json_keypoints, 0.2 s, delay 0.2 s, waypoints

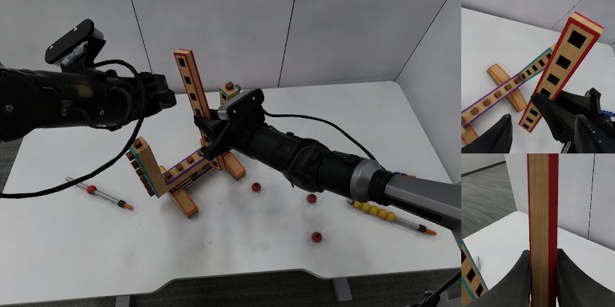R 355 45 276, 65 74 -19, 73 -68 -12, 16. L 306 111 375, 58 -44 -69, -7 -87 50, 46. Camera -3 8 704, 54 -2 -84, -5 -100 -1
{"right": {"points": [277.3, -43.3, 298.1, 342.4, 56.9, 277.8, 368.4, 32.9, 273.4]}, "left": {"points": [237.3, 163.8, 457.8, 304.0, 82.3, 391.5, 308.8, 139.2, 359.0]}}

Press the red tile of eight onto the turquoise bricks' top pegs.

{"right": {"points": [242.7, -68.3, 319.8, 315.4, 26.4, 303.5, 329.7, 14.6, 310.9]}, "left": {"points": [203.4, 173.1, 490.3, 302.9, 114.3, 444.0, 285.1, 157.9, 397.6]}}
